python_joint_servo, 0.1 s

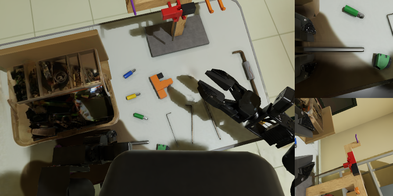R joints 51 -57 5 -124 -51 -31 14, 319 -188 160, 78 62 0, 59 -74 -33, 37. L joints 16 47 -37 -144 -56 47 -76, 205 132 -14, 8 -28 -96, -98 14 -13, 25. Camera 156 24 780, 23 -5 -97, -23 -97 0
right.servo_j([0.890, -0.991, 0.081, -2.157, -0.897, -0.549, 0.243])
right.gripper.move(0.037)
left.servo_j([0.274, 0.812, -0.650, -2.515, -0.980, 0.818, -1.334])
left.gripper.move(0.025)

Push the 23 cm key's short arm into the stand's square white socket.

left.servo_j([0.277, 0.813, -0.651, -2.517, -0.982, 0.819, -1.333])
left.gripper.move(0.000)
